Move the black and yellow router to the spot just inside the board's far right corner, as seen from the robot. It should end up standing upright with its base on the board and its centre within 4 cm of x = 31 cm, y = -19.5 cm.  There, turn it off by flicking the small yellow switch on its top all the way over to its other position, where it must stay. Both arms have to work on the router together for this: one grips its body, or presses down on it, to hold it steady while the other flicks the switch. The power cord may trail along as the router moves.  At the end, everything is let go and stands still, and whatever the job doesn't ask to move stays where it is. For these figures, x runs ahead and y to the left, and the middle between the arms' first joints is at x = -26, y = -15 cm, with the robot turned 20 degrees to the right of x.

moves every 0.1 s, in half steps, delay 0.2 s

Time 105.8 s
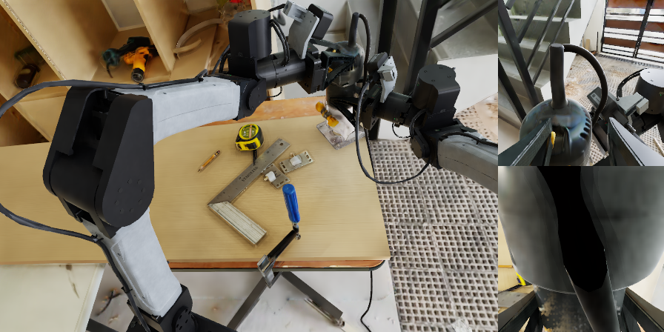C551 R523617391420501560560499580063 L524588382589520541541500409050

R505480503495502502490 L422478471
R504482502 L407476490
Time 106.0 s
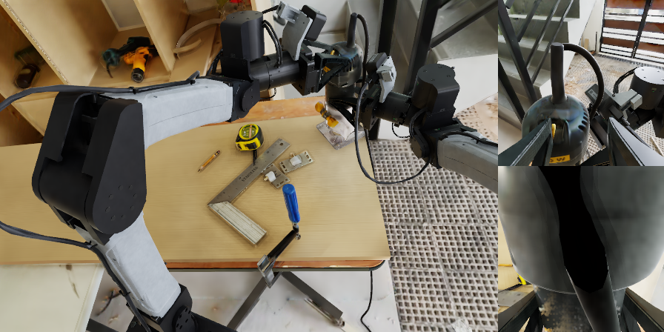C551 R524618392420502560560500580063 L521588378591520536537497407050

R504480502 L392478505508490502500
R504480502 L392480505508488502500
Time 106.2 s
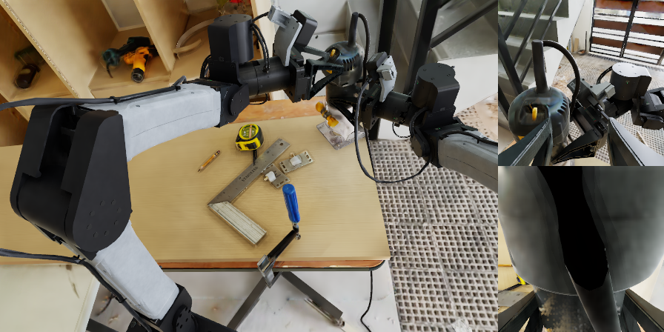C551 R524618392420502560560500580063 L518586374592520533534495406050

R502480501499500502537 L411486504510490503500
R504478502499500502537 L427488508510492503500
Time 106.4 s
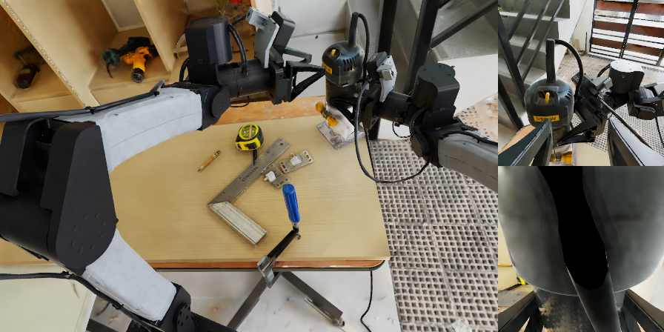C551 R524618392420503560560500580063 L509584372592519533535494406050

R502478501501500503530 L452494517510492503500
R502458501509500505500 L467498523509490505500
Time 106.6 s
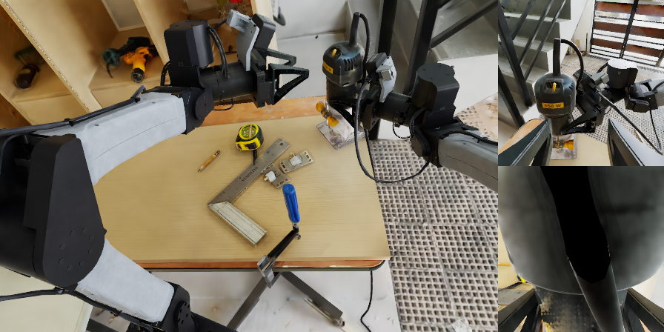C551 R524620392420505560560503580082 L503583370592519533535494406050

R512452495513500505500 L477500526509488505500
R523452487513500505500 L479498530509486505500
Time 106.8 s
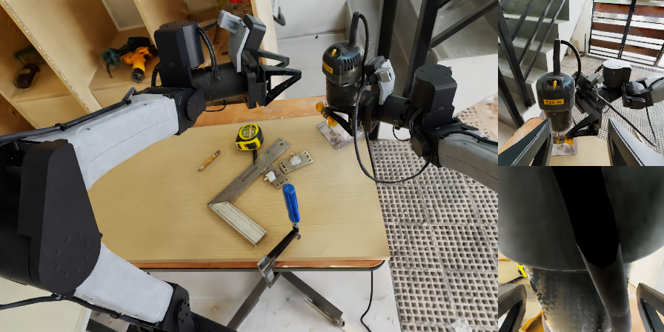C551 R524621391420508560560505579098 L501582370593518532534494406050

R545452468513500505500 L478496531511486504500
R565446456513500505500 L478496531511486504500
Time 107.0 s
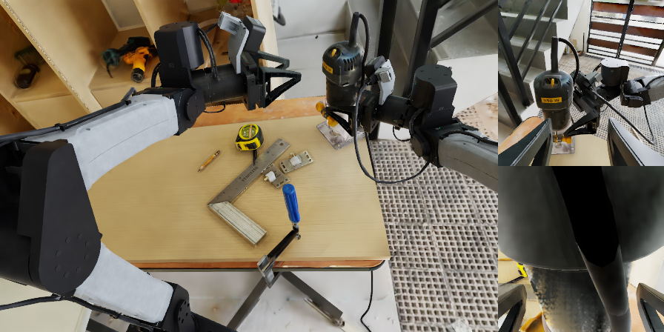C551 R524622391420509560560505580098 L501583369593519531533493406050

R593434444518500505500 L481496531510486503500
R612424438522500505500 L487496525508488502500
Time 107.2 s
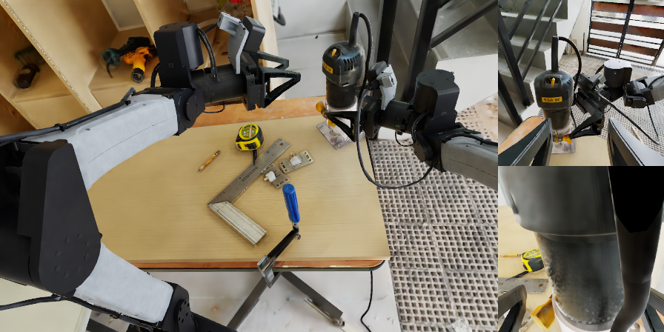C551 R525624387420510559560507580098 L500583369593519532533494406050

R618422430524500506500 L492494518506492501500
R617426425525498505500 L498496512504496500500
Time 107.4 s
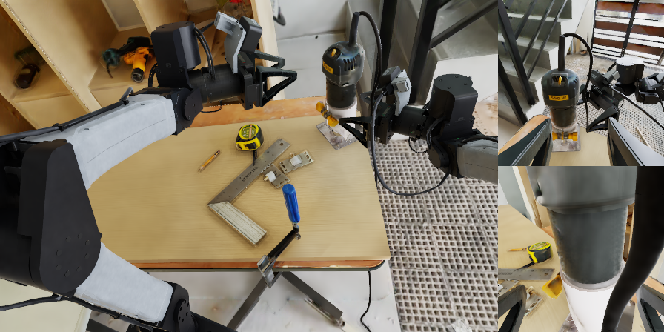C551 R532624383420511559560509579098 L499583371592519535536496407050

R598432430525496505500 L498496508
R580438437523496504500 L500498504
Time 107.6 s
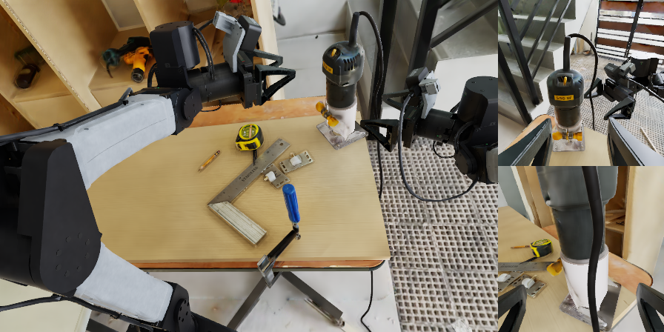C551 R542622377421510560561509578098 L498583372591519537538498408050

R556444453521496503500
R542450461518496501500
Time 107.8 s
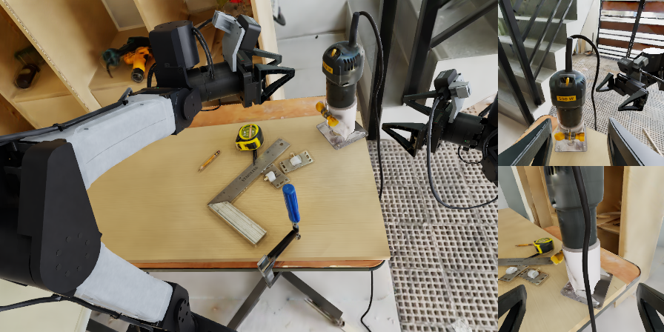C551 R552619371421508561562508578098 L498582373591519538539499408050

R524454477518496501500
R515458485516496500500
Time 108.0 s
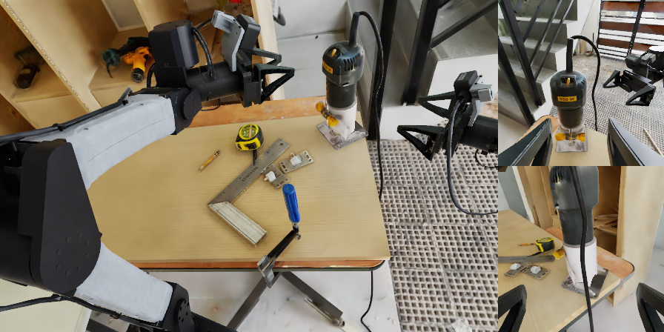C551 R556618368421507561561508579098 L498582373591519538539499408050

R509462491515498501500
R510466494513500501500
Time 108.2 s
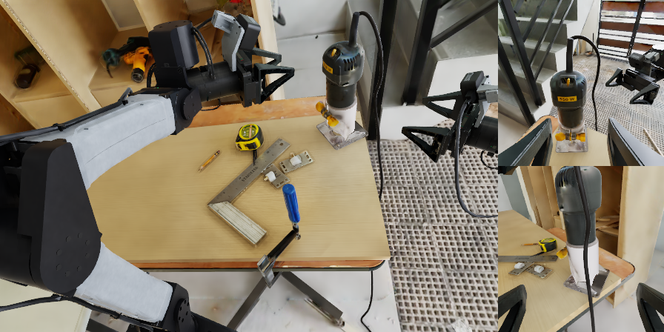C551 R556617367420506560560507580098 L498582373591519538539499408050

R512466495513500501500
R512468495512500500500
